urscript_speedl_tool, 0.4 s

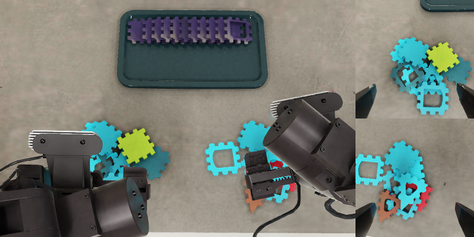R 169 603 177, -3 93 36, 98 -4 19, 89. L -120 604 163, 0 81 59, 100 2 -2, 89. Camera 701, 0 93 37, 100 0 0

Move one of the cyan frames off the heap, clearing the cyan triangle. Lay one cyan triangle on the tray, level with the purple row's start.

speedl(in_tool([-0.007, -0.017, 0.002, -0.01, -0.08, -0.01]), a=5) # right
rq_move(0) # right
speedl(in_tool([-0.029, 0.044, -0.012, 0.10, -0.35, 0.11]), a=5) # left
rq_move(0) # left
